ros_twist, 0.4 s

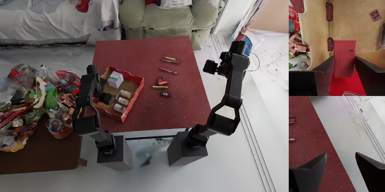R 308 -386 221, 45 -23 -86, -45 -89 1, 50. L 287 304 79, 17 20 -97, -45 -85 -25, 30. Camera -174 43 879, 49 -2 -87, -6 -100 -1

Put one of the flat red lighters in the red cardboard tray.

right_twist: {linear: {x: 0.000, y: 0.000, z: 0.000}, angular: {x: 0.00, y: 0.00, z: 0.00}}
right_gripper: {position: 0.051}
left_twist: {linear: {x: 0.000, y: -0.005, z: -0.109}, angular: {x: -0.01, y: -0.02, z: -0.02}}
left_gripper: {position: 0.045}
